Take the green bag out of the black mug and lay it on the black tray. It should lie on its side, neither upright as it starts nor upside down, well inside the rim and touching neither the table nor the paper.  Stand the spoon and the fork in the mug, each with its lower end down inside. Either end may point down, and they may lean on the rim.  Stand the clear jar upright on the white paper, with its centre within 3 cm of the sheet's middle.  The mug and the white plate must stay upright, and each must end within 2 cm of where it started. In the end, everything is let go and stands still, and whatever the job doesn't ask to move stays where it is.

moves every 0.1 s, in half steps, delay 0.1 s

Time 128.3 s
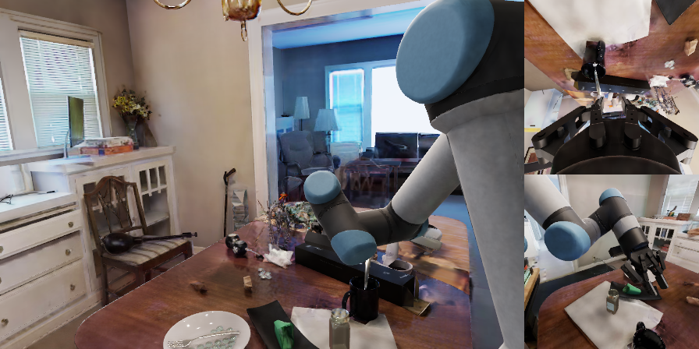C510 R549594475531569565414491550036

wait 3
R494506503499500502500
R472522505496502512500
R439546508489502524500
R399574509480504541500
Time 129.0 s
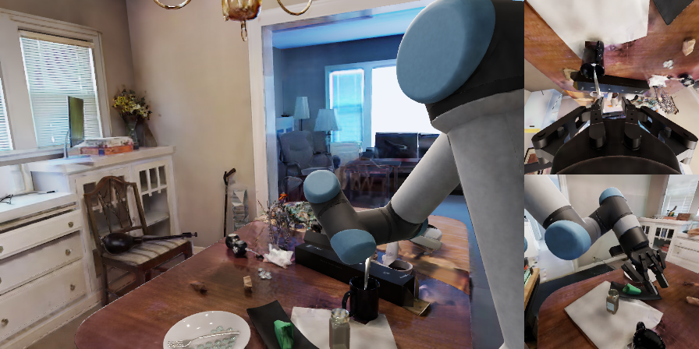C510 R548594475530570565414490550036

R359600504471508557500
R324622494459514571500
R296634478448520579500
R275638458436528584500
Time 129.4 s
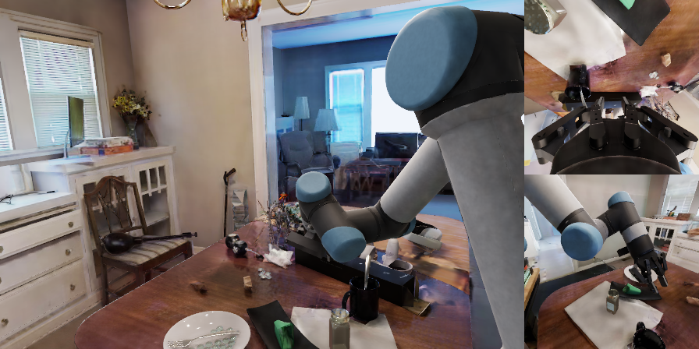C510 R533605476515581557419477554036

R324606460447524565500
R319600443440530565500
R316590428433536561500
R306586413423542563500
